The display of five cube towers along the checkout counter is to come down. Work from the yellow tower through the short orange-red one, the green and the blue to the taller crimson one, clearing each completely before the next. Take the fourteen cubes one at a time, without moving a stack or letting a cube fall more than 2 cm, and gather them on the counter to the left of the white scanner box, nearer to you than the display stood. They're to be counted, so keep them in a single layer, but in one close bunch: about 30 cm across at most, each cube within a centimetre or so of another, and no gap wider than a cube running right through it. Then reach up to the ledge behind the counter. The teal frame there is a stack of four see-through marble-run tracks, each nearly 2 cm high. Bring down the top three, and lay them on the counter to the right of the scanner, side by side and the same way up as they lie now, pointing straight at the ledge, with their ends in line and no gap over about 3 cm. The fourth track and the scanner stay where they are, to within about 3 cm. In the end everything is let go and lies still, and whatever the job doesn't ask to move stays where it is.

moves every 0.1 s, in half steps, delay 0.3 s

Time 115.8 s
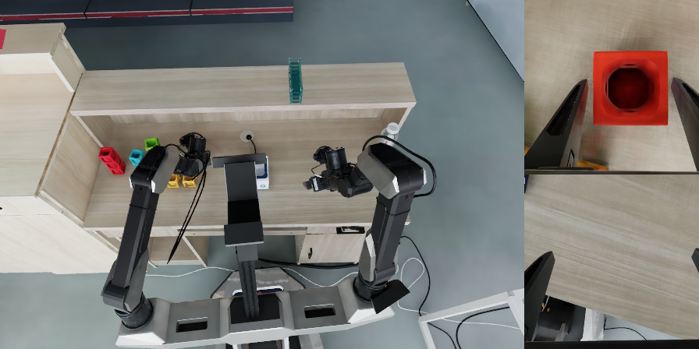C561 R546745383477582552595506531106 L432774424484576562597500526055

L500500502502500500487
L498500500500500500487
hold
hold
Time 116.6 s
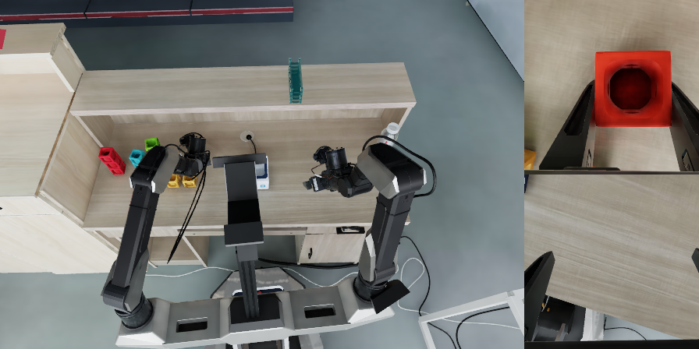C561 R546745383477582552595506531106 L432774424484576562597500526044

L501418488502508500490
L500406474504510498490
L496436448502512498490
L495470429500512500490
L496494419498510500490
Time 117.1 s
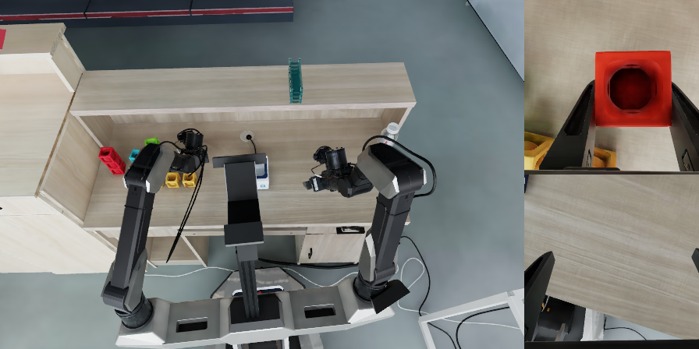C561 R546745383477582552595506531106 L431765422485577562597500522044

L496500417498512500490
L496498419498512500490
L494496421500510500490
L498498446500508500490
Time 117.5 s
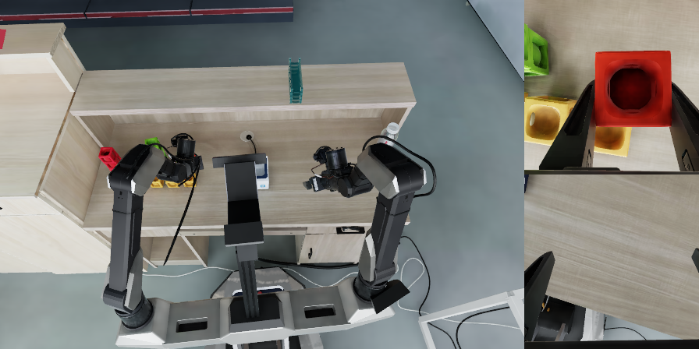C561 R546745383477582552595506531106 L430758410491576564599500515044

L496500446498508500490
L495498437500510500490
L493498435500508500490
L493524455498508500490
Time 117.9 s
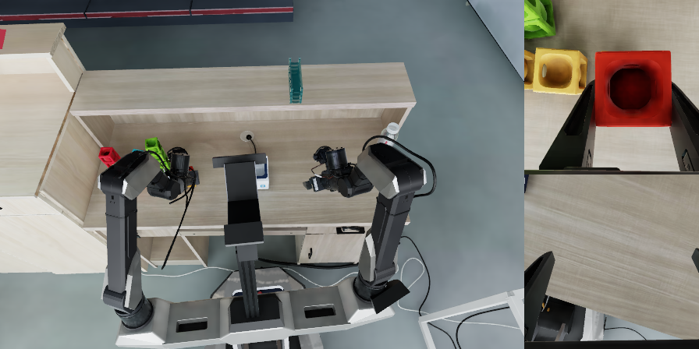C561 R546745383477582552595506531106 L428758397496576565600500507044

L496544478500508500490
L495540488
L495542492
L500534504
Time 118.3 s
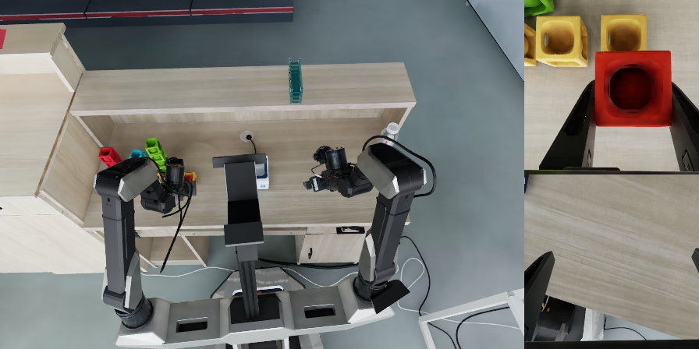C561 R546745383477582552595506531106 L428759389500575566600499501044

L500532506
L500522502
L500516504
L502516506
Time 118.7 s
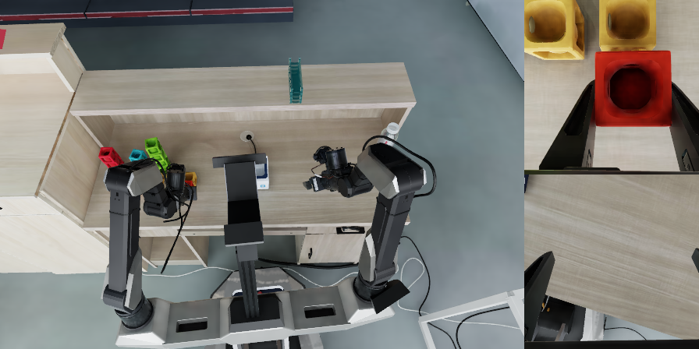C561 R546745383477582552595506531106 L427767388500576565600500501044

L500518506
L500516504
L500514504
L502516504
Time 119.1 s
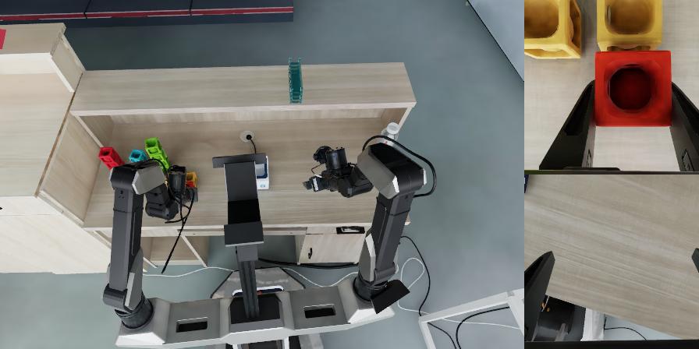C561 R546745383477582552595506531106 L427771388500576565600500501044

L502514504
L500508504
hold
hold
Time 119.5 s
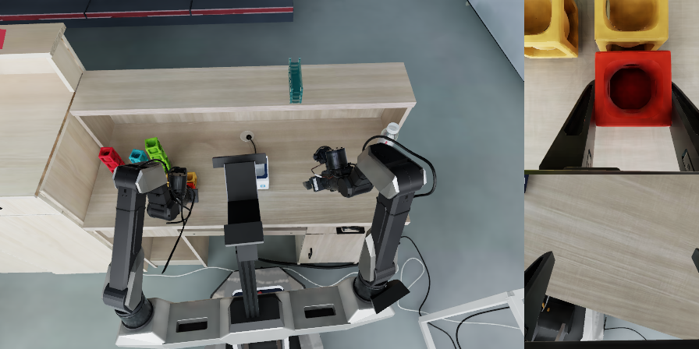C561 R546745383477582552595506531106 L427774389500576565600500501044

hold
hold
L500502500498500500514
L500500498498500500508
L500474496
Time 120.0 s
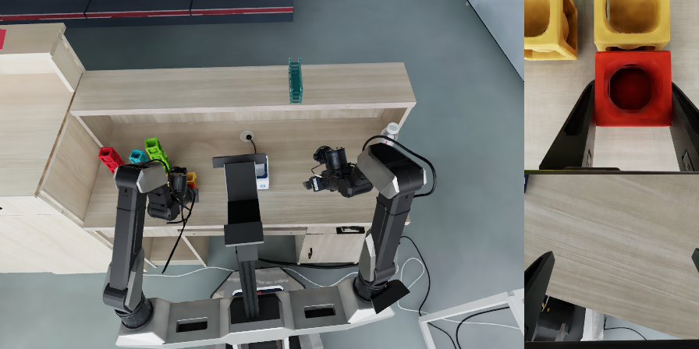C561 R546745383477582552595506531106 L427774389500576565600500501044

L500444496
L491404507504496500504
L483384517504494500500
L461384535504490498509
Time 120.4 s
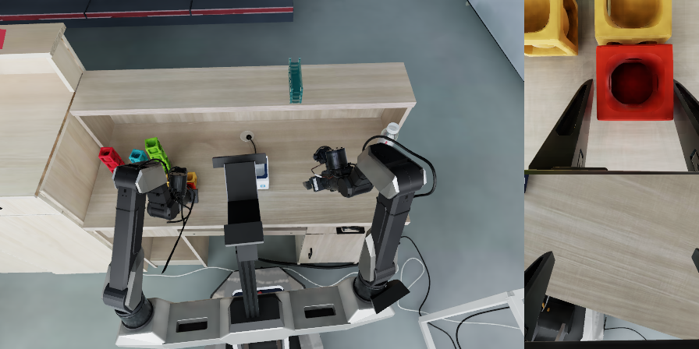C561 R546745383477582552595506531106 L427772388500577563600500500052

L444392556506486498507
L429406565504484498500
L427414567504484498500
L423416566504484500500
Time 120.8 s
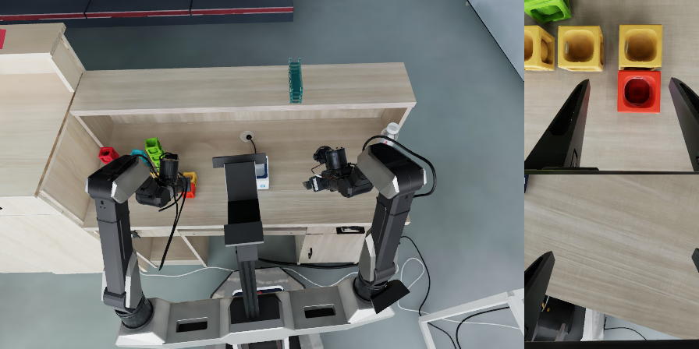C561 R546745383477582552595506531106 L422753392497577563600501504060

L425416566504486500500
L442432552504490500500
L459450537504492500500
L481474517
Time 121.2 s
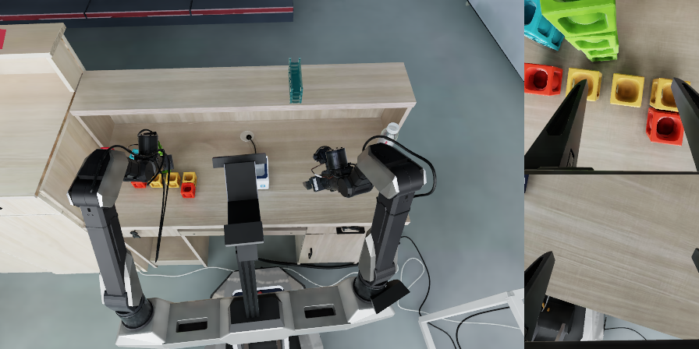C561 R546745383477582552595506531106 L408739403491578562599500515061

L496490506
L502496500
hold
hold
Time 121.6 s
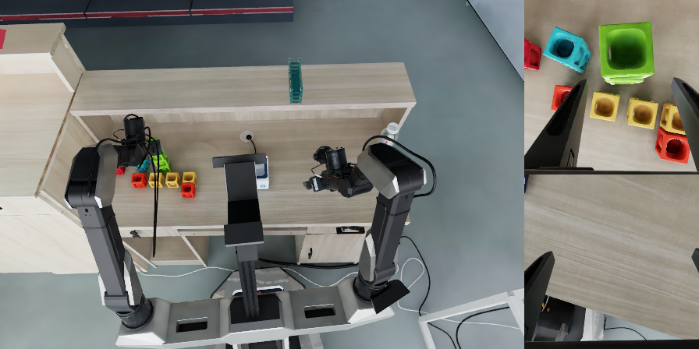C561 R546745383477582552595506531106 L401731410488576564598500519061

L497514510500496500500
L494526522500494500500
L495526518
L495524516
L495520518502496500500
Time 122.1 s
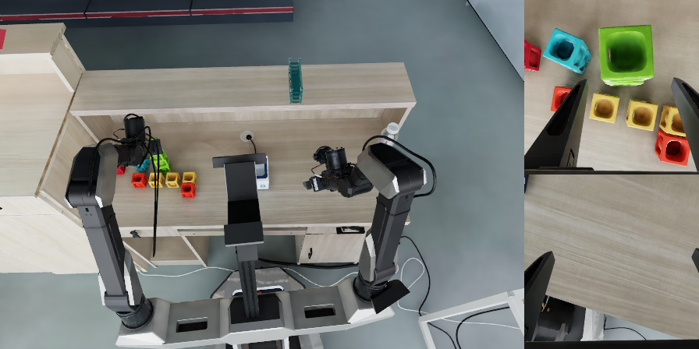C561 R546745383477582552595506531106 L400732411487576563598500520061

L494516520
L495520514
L495514512
L495512512
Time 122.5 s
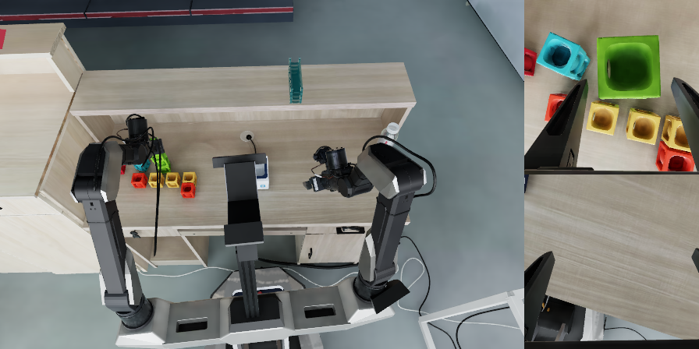C561 R546745383477582552595506531106 L400736414486576563598500522061

L497512512
L497512512
L497510510
L498504506500498500469
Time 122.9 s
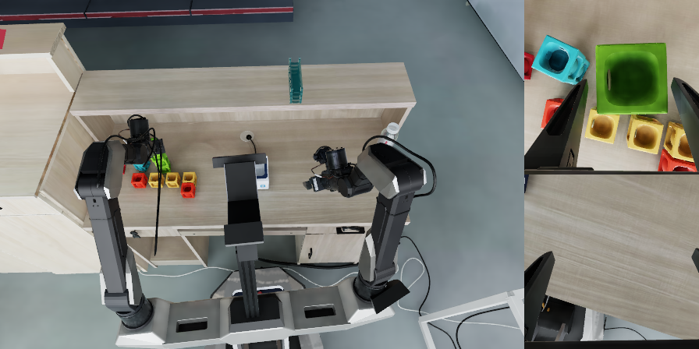C561 R546745383477582552595506531106 L399739416486576563597500522061

L498500502500498500469
L498500502500498500481
L500500500500500500487
L500500500500500500487
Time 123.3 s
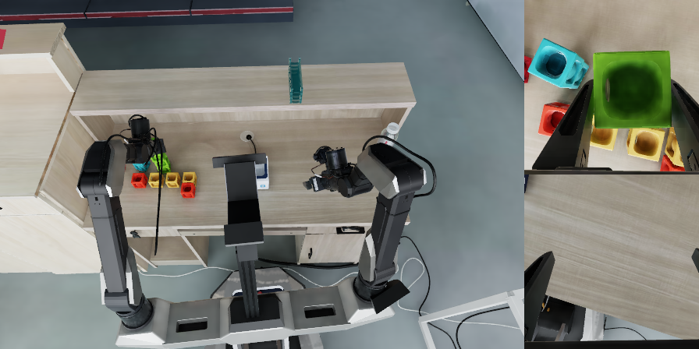C561 R546745383477582552595506531106 L399741418486576563597500523044

L500500500500500500487
L496482496
L493464491
L476464470500504500490
L464470453504508500490
L460486445
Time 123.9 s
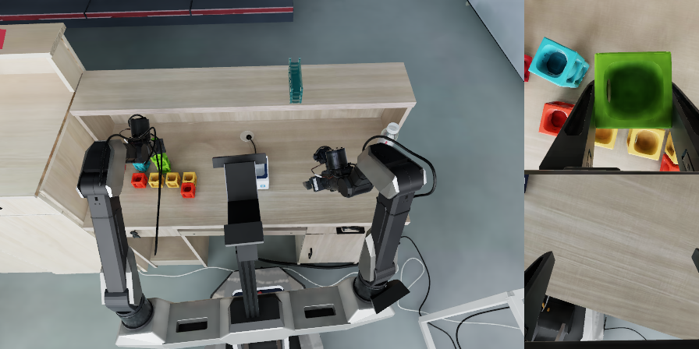C561 R546745383477582552595506531106 L398740416485578561597500523044

L463500439498506500490
L465502437500510500490
L459502435500506500490
L464522441500506500490
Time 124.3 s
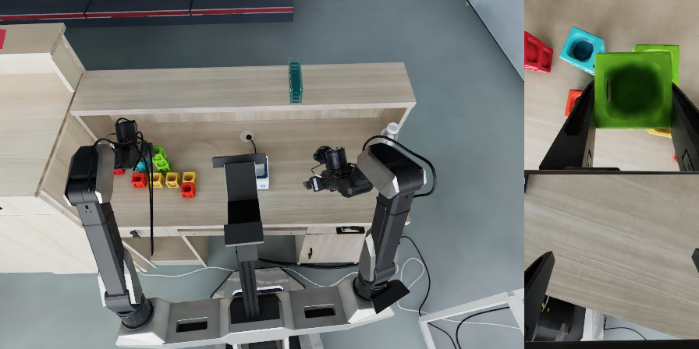C561 R546745383477582552595506531106 L392736408489576564599499517044

L470540448500508502490
L474552450498506500490
L477562454496506500490
L477566460498508500490
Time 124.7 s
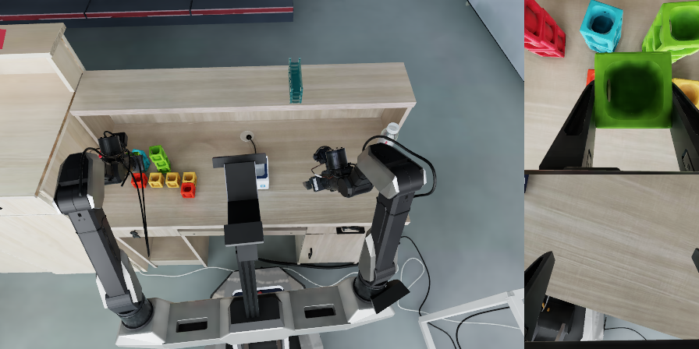C561 R546745383477582552595506531106 L386737398492575565599500512044

L477570460498508500490
L484548471
L489544481496502500490
L492546493500506500490
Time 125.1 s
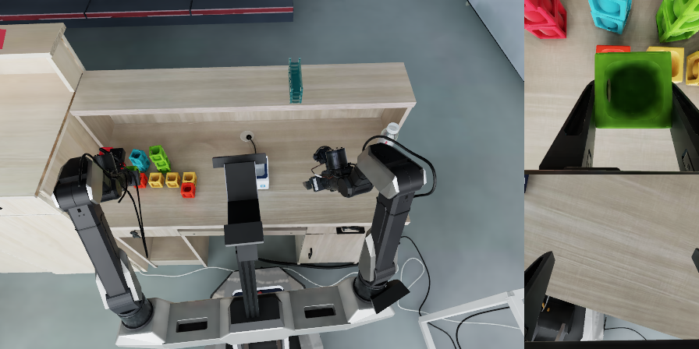C561 R546745383477582552595506531106 L381748391496575566600500506044

L493558491500506500490
L491564485496506498490
L495540490
L496532498
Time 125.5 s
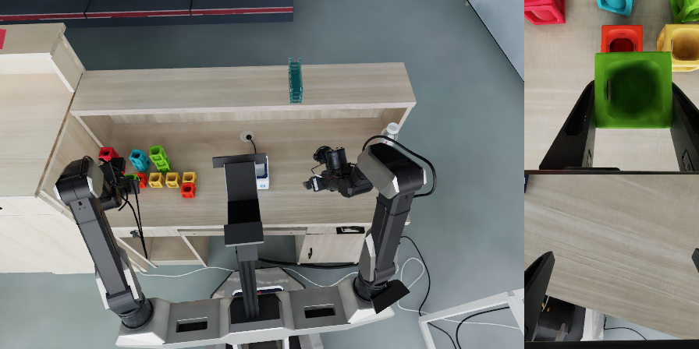C561 R546745383477582552595506531106 L379757389498575566600501503044

L500530506
L502534504
L502524500
L502514506
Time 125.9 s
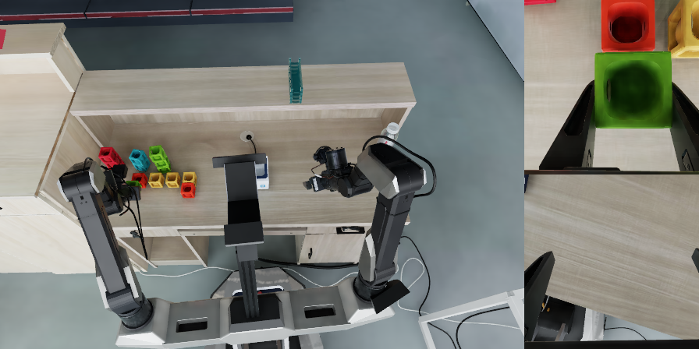C561 R546745383477582552595506531106 L378765387499576565600500501044

L501514508
L502516506
L502518502
L500516504
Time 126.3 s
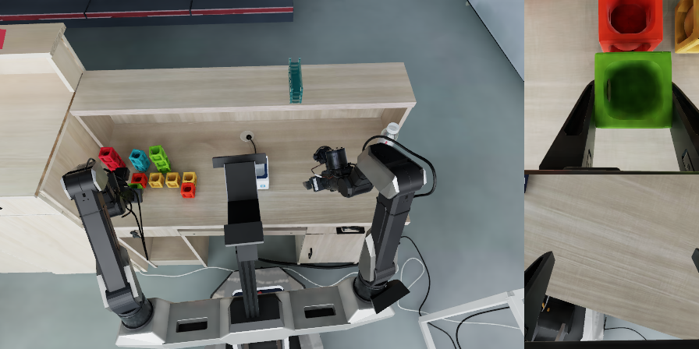C561 R546745383477582552595506531106 L378770388500577564600500501044

L500514506
L502512504
L502506504
hold
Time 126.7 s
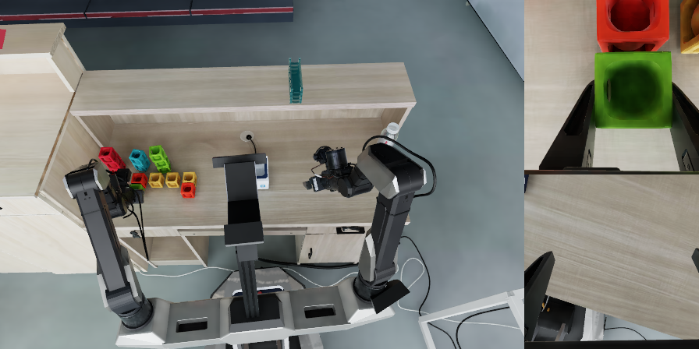C561 R546745383477582552595506531106 L378774388500577564600500500044

hold
hold
hold
L502500500500500500514
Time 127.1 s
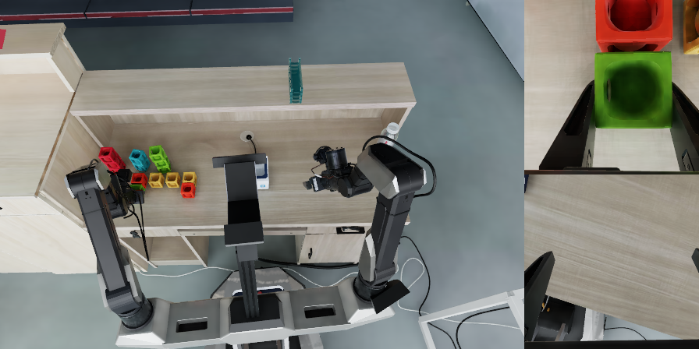C561 R546745383477582552595506531106 L378774388500577564600500500044

L502500500500500500508
L500478498
L500458496
L506422504502498502500
L511400511502496502500
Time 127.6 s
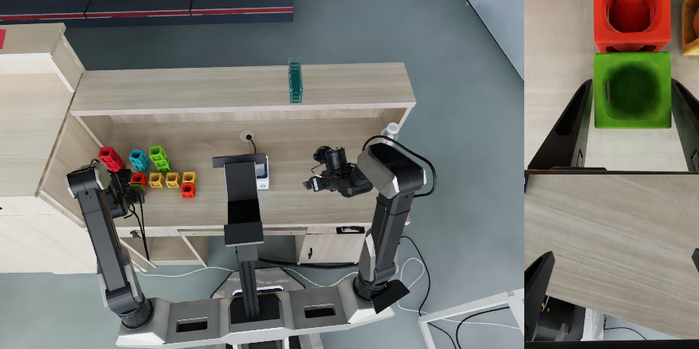C561 R546745383477582552595506531106 L378774388500577564600500500052

L530402530504492500510
L546412550504488500510
L558434557504490500506
L556450554502494500500
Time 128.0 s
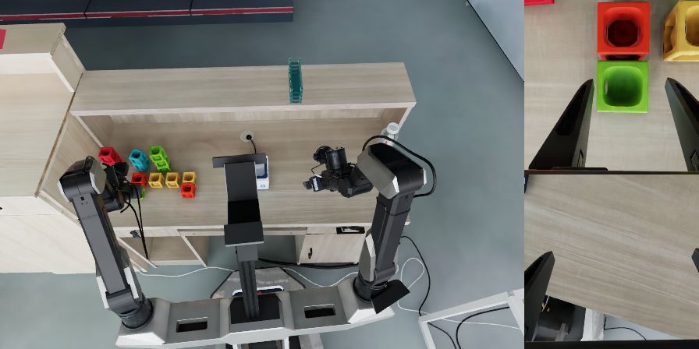C561 R546745383477582552595506531106 L380761389498577563600500504054

L548462550502494500500
L543466543502494500500
L537472537
L530476530502498500500
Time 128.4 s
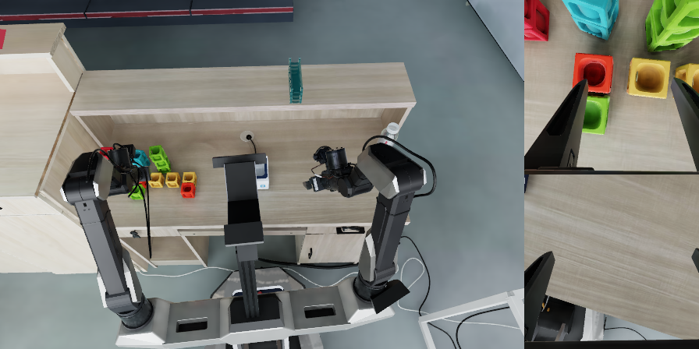C561 R546745383477582552595506531106 L389750398492577563599500513061

L522480524
L521484520502498500500
L515488515
L511490511500498500500
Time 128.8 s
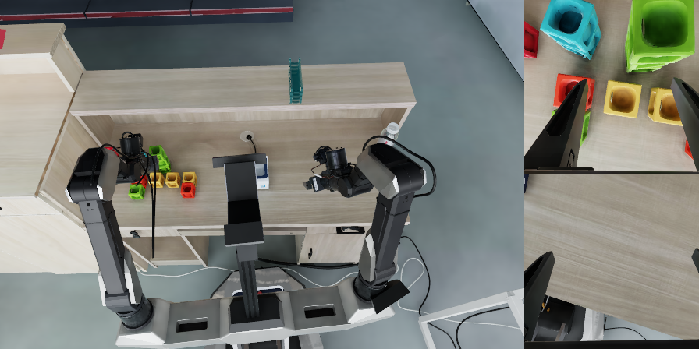C561 R546745383477582552595506531106 L395745405490577563599500516061

L509494509
L511494509
L511494509500498500500
L509494509
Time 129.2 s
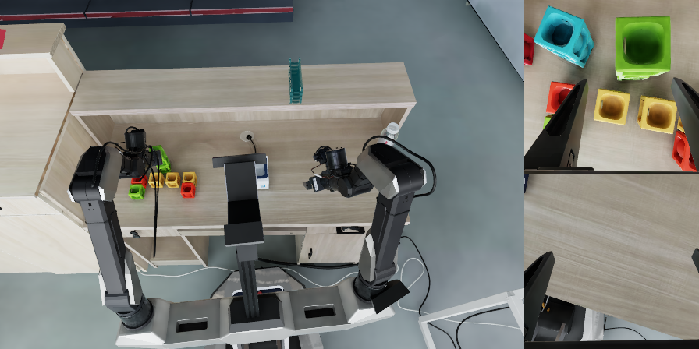C561 R546745383477582552595506531106 L398743408489576564598500518061

L508496507
hold
hold
hold
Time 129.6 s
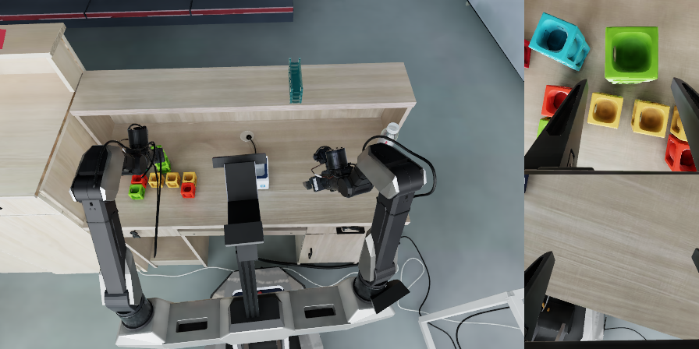C561 R546745383477582552595506531106 L400742410488576564598500519061

hold
L497516508
L497530518500504500500
L497528514
L497524514
L495518518
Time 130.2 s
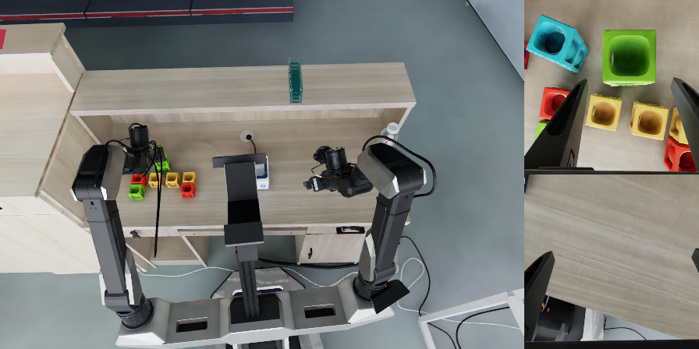C561 R546745383477582552595506531106 L400743411488576564598500518061

L496516520
L495518514
L495514512
L495510512
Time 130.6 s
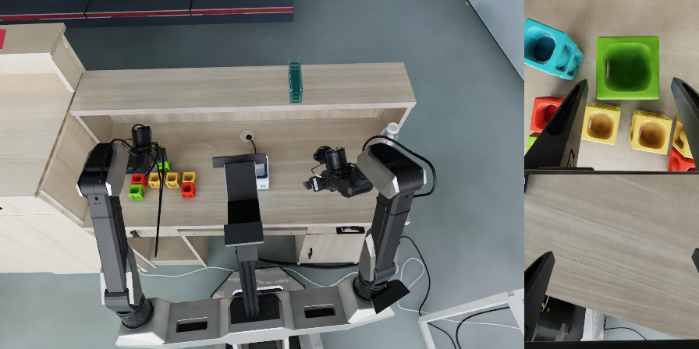C561 R546745383477582552595506531106 L400748414489576564598500517061

L497510512
L497510512
L497508510
L498504506500502500469
